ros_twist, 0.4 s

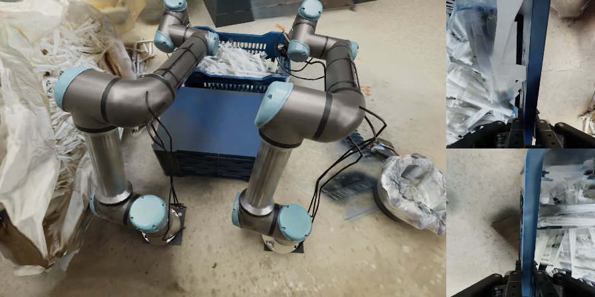R 736 -257 257, 36 -1 -93, 2 100 0, 14. L 746 204 255, 36 0 -93, 2 100 1, 14. Camera -191 6 1010, 49 1 -87, 6 -100 2

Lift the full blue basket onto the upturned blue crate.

right_twist: {linear: {x: -0.020, y: 0.003, z: 0.169}, angular: {x: 0.00, y: 0.00, z: 0.00}}
right_gripper: {position: 0.000}
left_twist: {linear: {x: -0.019, y: 0.003, z: 0.170}, angular: {x: 0.00, y: 0.00, z: 0.00}}
left_gripper: {position: 0.000}
